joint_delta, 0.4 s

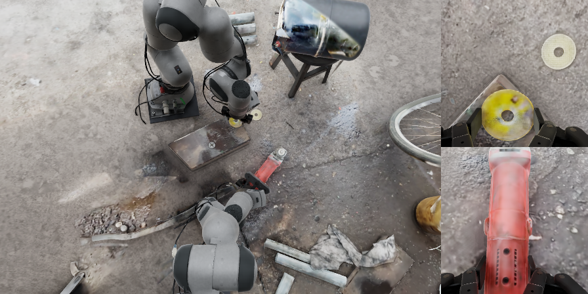R joints 81 38 -7 -138 32 204 3, 269 -3 28, 38 33 -87, 65 -76 0, 53. L joints 21 5 -51 -170 24 173 -115, 243 310 67, 0 0 -100, 87 -50 0, 68. Camera 88 -129 1465, 4 23 -97, 98 -18 0

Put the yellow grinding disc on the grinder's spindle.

R500500500500500500500460 L448361391583059337810490
